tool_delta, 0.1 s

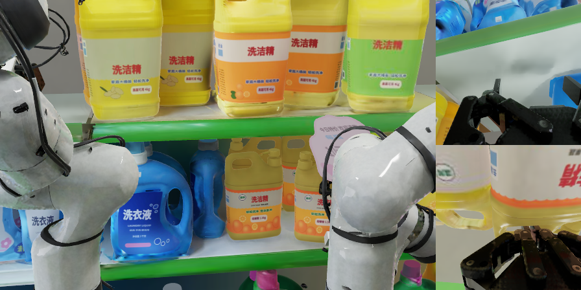R 301 437 1288, -6 -33 94, -100 5 -5, 9. L -452 253 1187, 1 89 45, -100 -2 6, 87. Camera 638, 0 28 96, 100 0 0

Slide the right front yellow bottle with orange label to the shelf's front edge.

R498499479500496500501
